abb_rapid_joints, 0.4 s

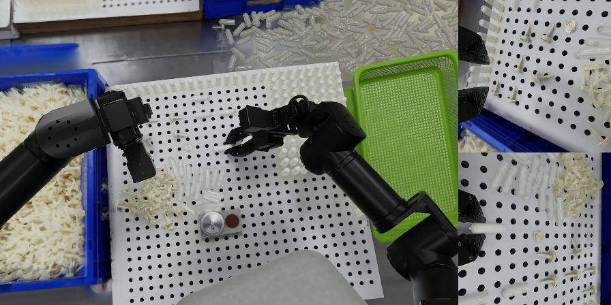R joints -28 -23 41 -85 12 23 67, 430 -3 12, -3 65 -76, 100 4 0, 13. L joints -60 52 -70 -101 -47 -24 -76, 504 217 116, 33 8 -94, -26 97 0, 29. Camera 188 20 998, 22 -2 -97, -9 -100 0
T_ROB_R: MoveAbsJ [-28.3,-23.0,41.5,-85.4,11.5,22.8,67.3], vmax, fine, tool0;
T_ROB_R: g_MoveTo 13.1;
T_ROB_L: MoveAbsJ [-59.8,51.7,-69.7,-100.7,-47.0,-23.7,-75.6], vmax, fine, tool0;
T_ROB_L: g_MoveTo 29.1;

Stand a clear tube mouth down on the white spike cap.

T_ROB_R: MoveAbsJ [-28.7,-23.4,42.4,-86.9,13.0,22.1,67.4], vmax, fine, tool0;
T_ROB_R: g_MoveTo 0.0;
T_ROB_L: g_MoveTo 30.2;
